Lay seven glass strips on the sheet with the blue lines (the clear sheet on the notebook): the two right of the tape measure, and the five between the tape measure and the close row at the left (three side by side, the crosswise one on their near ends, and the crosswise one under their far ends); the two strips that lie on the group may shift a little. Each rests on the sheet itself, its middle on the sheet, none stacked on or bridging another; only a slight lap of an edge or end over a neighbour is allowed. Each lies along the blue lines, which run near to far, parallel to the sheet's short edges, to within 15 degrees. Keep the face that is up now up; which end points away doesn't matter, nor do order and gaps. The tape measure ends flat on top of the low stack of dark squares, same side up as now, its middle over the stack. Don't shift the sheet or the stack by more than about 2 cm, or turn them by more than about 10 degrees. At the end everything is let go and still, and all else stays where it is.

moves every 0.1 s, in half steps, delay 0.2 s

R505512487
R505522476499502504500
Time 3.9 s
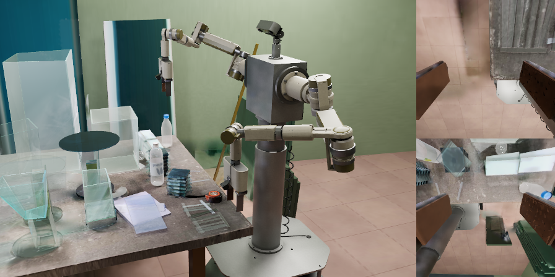C519 R446624780499600501467499594084 L528692601501600500465500594084

R512546455498500506492 L500500504
R520564439498500506492
R527578427498500506490
R529586421497500507492
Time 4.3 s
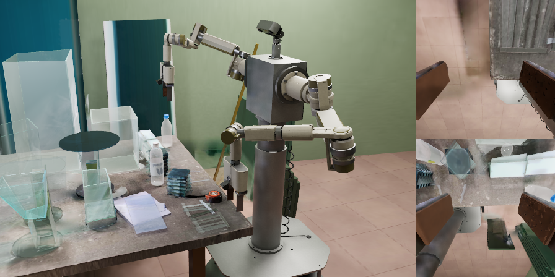C519 R448634771496600499467499594078 L528692601501600500465500594084

R534588421497498507490
R536588422497498507492
R536590422499500508490
R538590420500500506492
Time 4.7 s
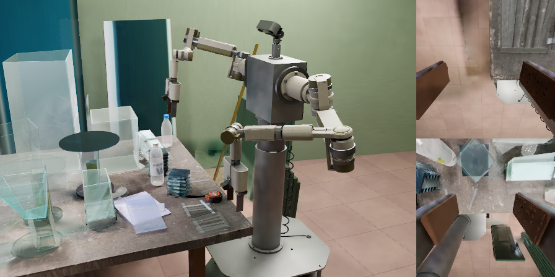C519 R455652754490599496466500594065 L528692601501600500465500594084

R544592422498498506490
R547592426497498507492
R552594430496500511490
R555594433495500513492
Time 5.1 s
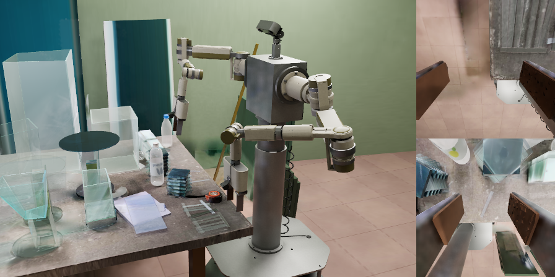C519 R464671737484599495466499594052 L528692601501600500465500594084

R566594443494500511490
R574592451494500511492
R583594460496500511490
R587594466495502513492
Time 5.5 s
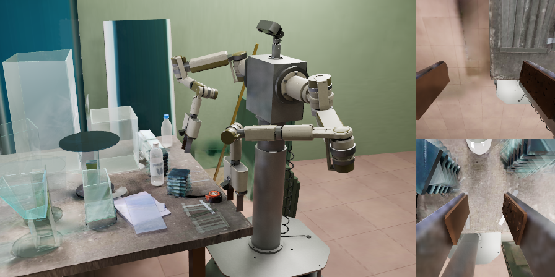C519 R476690725474596490466500594039 L528692601501600500465500594084

R583588471497502507500
R577584477
R540562489
R513546499
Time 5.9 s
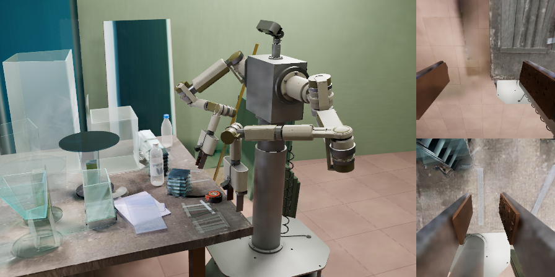C519 R493708718468594488466500594032 L528692601501600500465500594084

R495522502
R494508504
R493500502
R493500502
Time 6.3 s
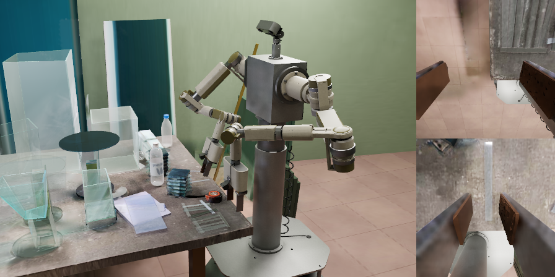C519 R496714717469594488466501594031 L528692601501600500465500594084

R493500502
R495500502
hold
hold
hold
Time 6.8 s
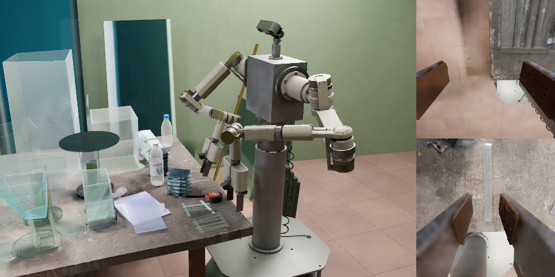C519 R496714718469594488466500594031 L528692601501600500465500594084

hold
R497520501
R494540504500498500500
R498540506
R500532504
R501518503500500500486
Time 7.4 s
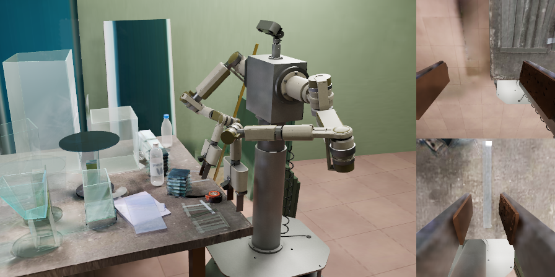C519 R494719718468594488466500594031 L528692601501600500465500594084

R499510502500500500486
R500504500500500500483
R500502500500500500486
R500500500500500500495
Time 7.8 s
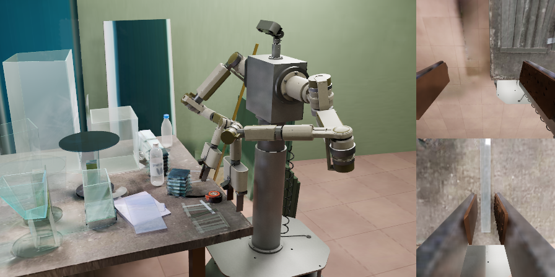C519 R494722718468594488466501594012 L528692601501600500465500594084

hold
hold
hold
hold
